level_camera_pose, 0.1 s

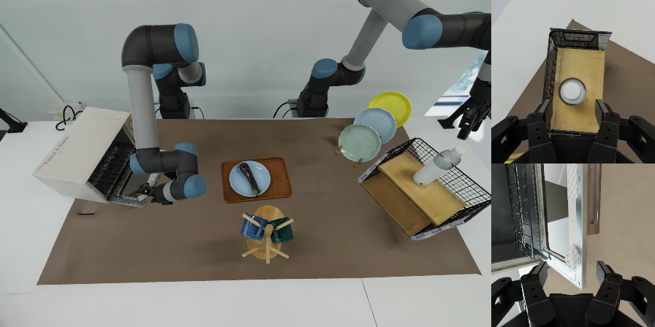R -384 836 395, -81 58 13, 57 82 -11, 60. L 666 481 449, 19 94 -28, -84 1 -54, 52. Camera 901, 2 83 56, 100 -2 0
R404709349419558513557582489060 L667620362519594472416501446052

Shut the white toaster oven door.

R399712350419557514556582490060 L667620362519594471416500446052
